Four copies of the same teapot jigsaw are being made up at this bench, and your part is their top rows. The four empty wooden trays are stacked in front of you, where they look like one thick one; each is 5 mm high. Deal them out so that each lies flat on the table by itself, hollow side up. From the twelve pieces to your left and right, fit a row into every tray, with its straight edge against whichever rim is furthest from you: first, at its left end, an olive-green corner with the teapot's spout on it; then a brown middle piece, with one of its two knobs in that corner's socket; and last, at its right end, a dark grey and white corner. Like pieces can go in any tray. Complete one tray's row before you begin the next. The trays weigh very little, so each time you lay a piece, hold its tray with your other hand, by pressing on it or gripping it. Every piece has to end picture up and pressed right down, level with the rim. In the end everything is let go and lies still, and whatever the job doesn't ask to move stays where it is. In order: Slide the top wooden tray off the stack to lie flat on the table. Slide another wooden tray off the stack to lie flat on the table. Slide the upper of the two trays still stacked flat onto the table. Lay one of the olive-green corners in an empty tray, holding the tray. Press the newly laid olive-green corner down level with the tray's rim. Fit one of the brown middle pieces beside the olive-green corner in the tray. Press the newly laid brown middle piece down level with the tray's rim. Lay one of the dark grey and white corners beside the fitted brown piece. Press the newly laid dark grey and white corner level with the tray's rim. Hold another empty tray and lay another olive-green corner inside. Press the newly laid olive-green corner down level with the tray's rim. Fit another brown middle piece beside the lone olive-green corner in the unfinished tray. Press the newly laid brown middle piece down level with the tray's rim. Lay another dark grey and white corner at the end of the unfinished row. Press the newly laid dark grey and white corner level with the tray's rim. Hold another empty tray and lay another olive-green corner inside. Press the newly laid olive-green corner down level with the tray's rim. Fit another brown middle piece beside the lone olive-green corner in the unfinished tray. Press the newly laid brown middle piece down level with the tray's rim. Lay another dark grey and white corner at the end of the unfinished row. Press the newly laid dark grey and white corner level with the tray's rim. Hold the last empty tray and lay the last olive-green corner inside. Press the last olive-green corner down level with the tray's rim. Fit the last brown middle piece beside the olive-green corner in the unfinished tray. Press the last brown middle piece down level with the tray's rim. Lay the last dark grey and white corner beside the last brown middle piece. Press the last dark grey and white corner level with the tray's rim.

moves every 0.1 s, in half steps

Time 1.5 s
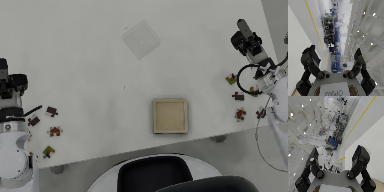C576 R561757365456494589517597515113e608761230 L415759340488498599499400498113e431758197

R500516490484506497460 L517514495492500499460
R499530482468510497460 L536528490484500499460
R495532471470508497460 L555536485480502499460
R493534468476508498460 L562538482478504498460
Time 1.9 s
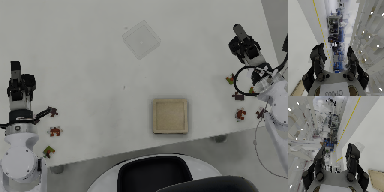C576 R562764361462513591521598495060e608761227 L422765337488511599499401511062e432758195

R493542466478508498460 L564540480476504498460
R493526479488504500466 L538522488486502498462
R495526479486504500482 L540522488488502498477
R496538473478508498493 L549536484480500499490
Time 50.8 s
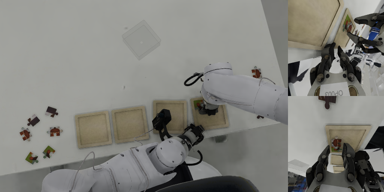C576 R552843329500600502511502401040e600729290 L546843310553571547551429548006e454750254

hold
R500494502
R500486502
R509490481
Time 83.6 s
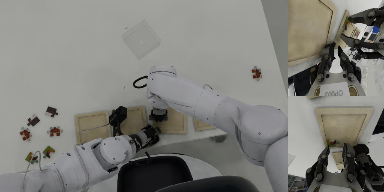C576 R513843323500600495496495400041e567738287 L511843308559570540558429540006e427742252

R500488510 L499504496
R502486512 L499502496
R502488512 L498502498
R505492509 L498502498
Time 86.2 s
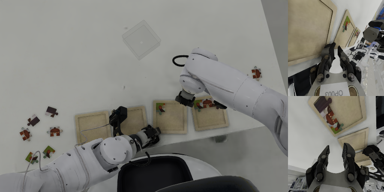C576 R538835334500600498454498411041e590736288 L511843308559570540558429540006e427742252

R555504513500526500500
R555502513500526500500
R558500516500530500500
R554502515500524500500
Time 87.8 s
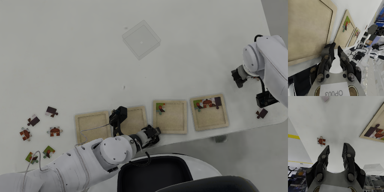C576 R582838348501600501406501467041e605737282 L511843308559570540558429540006e427742252

R545512512500522500500
R535510512502518500500
R529508511502516500500
R523506510500514500500e486510500
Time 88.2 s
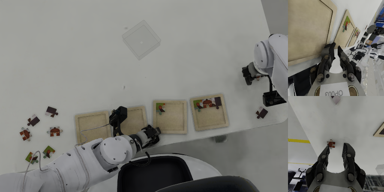C576 R591840350502600502402502480041e605737282 L511843308559570540558429540006e427742252

R511504506500508502500e486510498
R502508500499508504500
R508510499500508500500
R510508504500506500500
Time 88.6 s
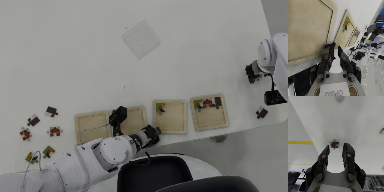C576 R594841351502600502401502486041e602738282 L511843308559570540558429540006e427742252

R510508504500506502500
R509506506500506502500
R504506503
R495508503
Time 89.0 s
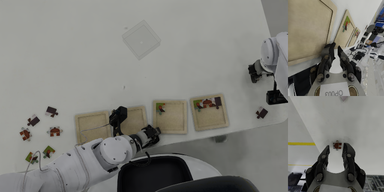C576 R596842352502600501401502489041e600738283 L511843308559570540558429540006e427742252

R494506501
R496502501
hold
hold
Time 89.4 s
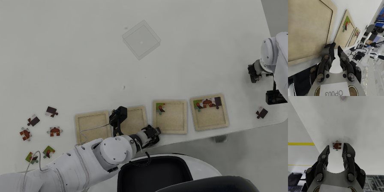C576 R596842352501600501401502489041e599738284 L511843308559570540558429540006e427742252

R496502499
R496502499
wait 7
R500500502502500500495
R497502504502500500495
R504506501500502498495
R502506500500502498495
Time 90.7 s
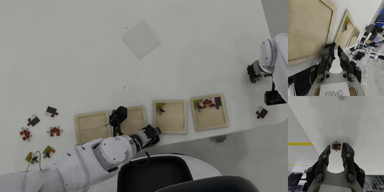C576 R595844352501600502401501490035e598738284 L511843308559570540558429540006e427742252

R500506502500500500495
R502506502
hold
hold
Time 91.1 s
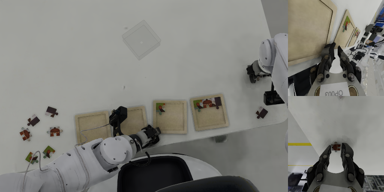C576 R595844352501600502400501490032e596738285 L511843308559570540558429540006e427742252

hold
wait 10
R502500500500500500495
R502500500500500500495
R500500498500500500495
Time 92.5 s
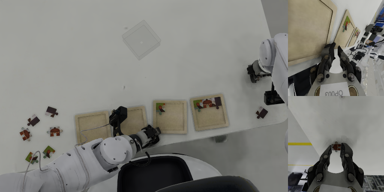C576 R595844352501600502401501490028e596738285 L511843308559570540558429540006e427742252

R500500498500500500495
R500500498500500500495
R500500500500500500495
R500500500500500500495
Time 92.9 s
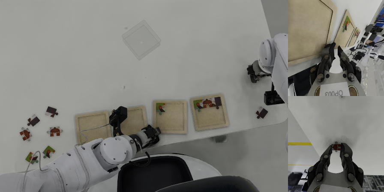C576 R595844352501600502401501490025e597738284 L511843308559570540558429540006e427742252

R500500500500500500508
R500492500
R500484500
R485478495502492500500
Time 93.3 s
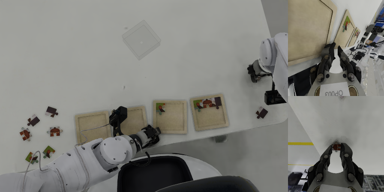C576 R594842352502600502401502489025e599738283 L511843308559570540558429540006e427742252

R471478489500484500500
R452480482500470500500
R441480478500464500500
R456488483500476500500
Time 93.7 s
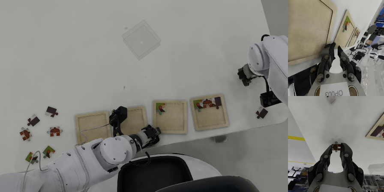C576 R585838349501600502405502470026e605739280 L511843308559570540558429540006e427742252

R456496483500474500500
R445500477500466500500
R456500485500476502500
R456500483500476500500
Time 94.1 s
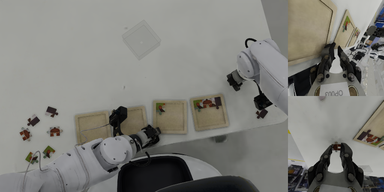C576 R577838345501600502412502453026e606739280 L511843308559570540558429540006e427742252

R443500478500466500500e491514492
R450500484500474502500e491514494
R448500483500478502500
R441498478500468500500
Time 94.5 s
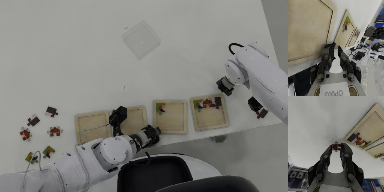C576 R567838341501600502423502436026e604741279 L511843308559570540558429540006e427742252

R448498483500476502500
R450498486502474500500
R440498482502466500500
R448498483500476502500
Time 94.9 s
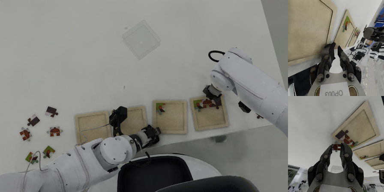C576 R557838337500600502437502422026e601742280 L511843308559570540558429540006e427742252

R452498486500476502500
R440498482500466500500
R448496485502476500500
R448496485502476502500
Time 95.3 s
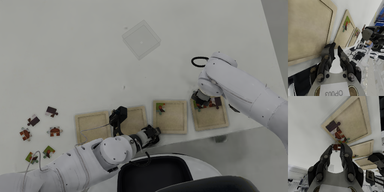C576 R548838334499600502453502412026e598742281 L511843308559570540558429540006e427742252

R442498480500466500500
R450498486500474502500
R448496485502474502500
R444498483502470500500
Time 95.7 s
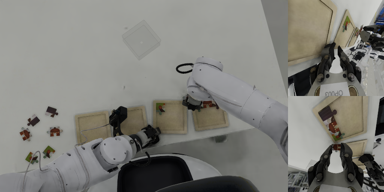C576 R541838331499600502469502405026e594742282 L511843308559570540558429540006e427742252

R448498485500476502500
R457502489500480502500
R465506492500482500500e472510497
R464506488500482500500e472510495
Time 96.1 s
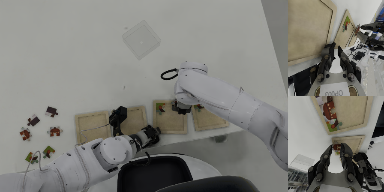C576 R531839328499600502487502401026e588743282 L511843308559570540558429540006e427742252

R473506489500488500500
R479508492500490500500
R481508495500492502500
R483506495500492502500
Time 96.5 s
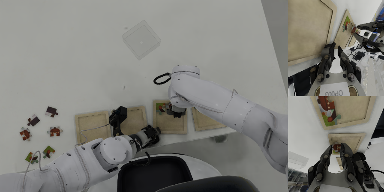C576 R527841326498600501493501400026e585744282 L511843308559570540558429540006e427742252

R487504496500492500500
R488502498
R492504501
R497508504
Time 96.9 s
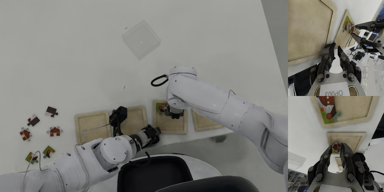C576 R526842326498600501496501400026e583744282 L511843308559570540558429540006e427742252

R498508502
R498506500
R496504499
hold
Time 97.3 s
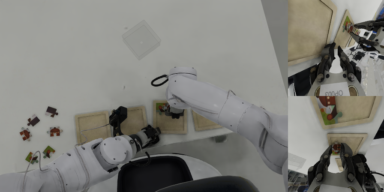C576 R526843326498600501496501400026e582744282 L511843308559570540558429540006e427742252

hold
hold
hold
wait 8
R500500500500500500516 L498504498
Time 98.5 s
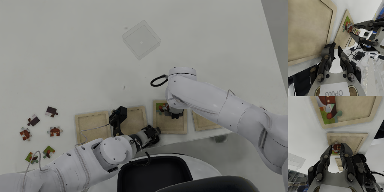C576 R526843326498600501496501400028e582745282 L511843308559570540558429540006e427742252

R500500500500500500516 L498506498
R500500500500500500510 L498506498
L498504498
R500492502 L496504497
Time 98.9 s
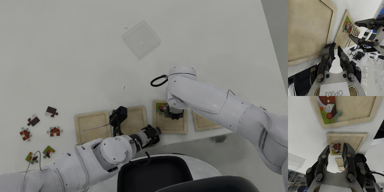C576 R526843326498600501496501400041e582745282 L511843308559570540558429540006e427742252

R500486502 L496504497
R491488480500500498500 L498504498
R486492463501500496500 L498504498
R486498465 L498504498
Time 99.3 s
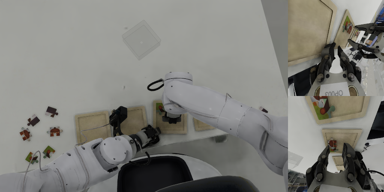C576 R523841322500600502497502400041e583745281 L511843308559570540558429540006e427742252

R496504485 L496504497
R502508498 L496504497
R504510501 L498504498
R502510500 L498504498
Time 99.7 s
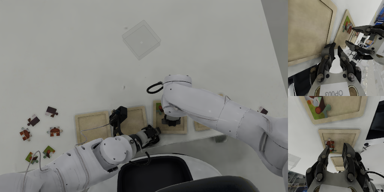C576 R523843321500600501497501400041e583746281 L511843308559570540558429540006e427742252

R500506502 L498504498
R500504502 L496504497
R499502504 L496504497
R501502508 L498504498
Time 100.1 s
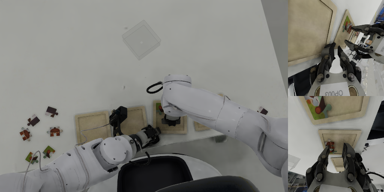C576 R523843321500600501497501400041e582746281 L511843308559570540558429540006e427742252

R497502508 L498504498
R493502503 L498504498
R491502503 L496504497
R488502502 L496504497
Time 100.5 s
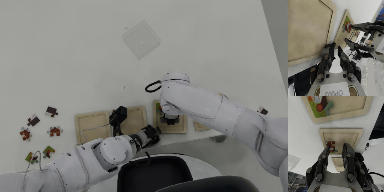C576 R522844322500600501497501400040e580746281 L511843308559570540558429540006e427742252

R489500506 L498504498
R490494511 L498504498
R492494509 L496504497
R496490512 L496504497
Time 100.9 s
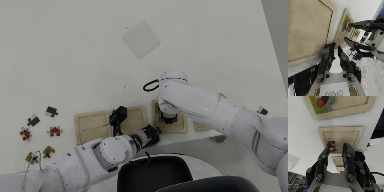C576 R521843323500600501497501400041e578745282 L511843308559570540558429540006e427742252

R498488512 L498504498
R500486512 L498502498
R500486512 L496502497
R500490510 L496502497
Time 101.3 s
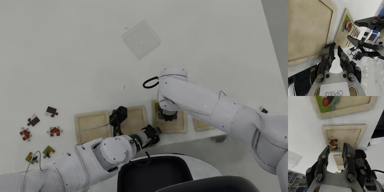C576 R521841325500600501497501400041e578744282 L511843308559570540558429540006e427742252

R501494504 L498502498
hold
hold
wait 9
R522492500500506500500
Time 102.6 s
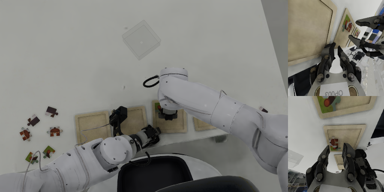C576 R521840325500600501496501400041e580744282 L511843308559570540558429540006e427742252

R545482497500512500500
R567484497500516498500
R572488494500516500500
R574490492500516500500
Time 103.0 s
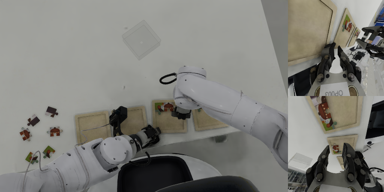C576 R533837325500600502485502401041e592744281 L511843308559570540558429540006e427742252

R550494494500512500500
R549498496498512500500
R560500494498514500500
R578500495500518498500
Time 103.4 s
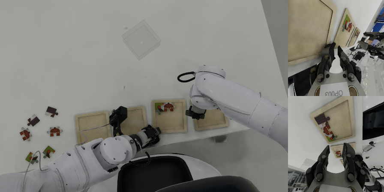C576 R543836324500600502476502403041e601743279 L511843308559570540558429540006e427742252

R548502494500510500500
R548502494500510500500
R558502491500514500500
R578504493498518500500
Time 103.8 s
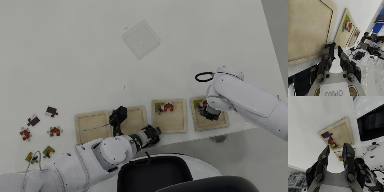C576 R556835323501600502465502406041e610741275 L511843308559570540558429540006e427742252

R547504496498510500500
R547506496500510498500
R558510493500516500500
R578514493500518500500
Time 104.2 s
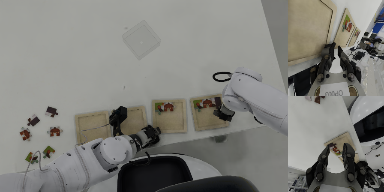C576 R566836322501600501458502409041e616740272 L511843308559570540558429540006e427742252

R549508496500510500500
R548508494500512500500
R558510493500516500500
R579512491498518498500
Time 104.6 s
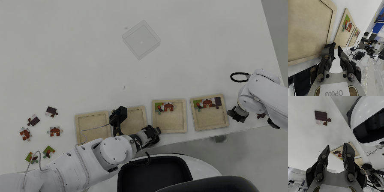C576 R579838321501600502448502415041e623737268 L511843308559570540558429540006e427742252

R550508494500510500500
R545510495500510500500
R543510495500510500500
R549510496498512498500
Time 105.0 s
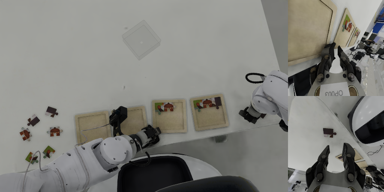C576 R588839321501600501441502419041e627735265 L511843308559570540558429540006e427742252

R539508496498510500500
R525506498
R521508497500504500500
R519508497
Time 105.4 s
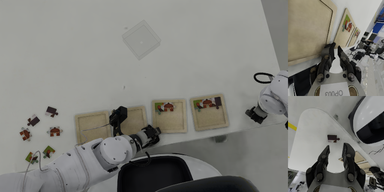C576 R593840321501600501438502422041e628735264 L511843308559570540558429540006e427742252

R521508495500504498500
R517508497500504500500e502506490
R515508496500504500500
R513508496
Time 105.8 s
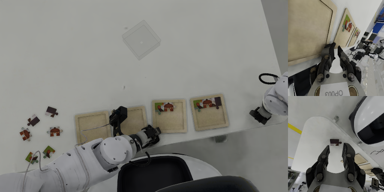C576 R596841320501600501436502423041e629735263 L511843308559570540558429540006e427742252

R507508497
R506510499
R502508498
R498506498
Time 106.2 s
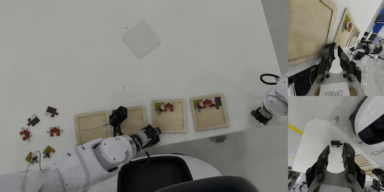C576 R597842320502600502435502424041e629735263 L511843308559570540558429540006e427742252

R498504498
R498504498
R498504498
R498504498
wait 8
R500504500
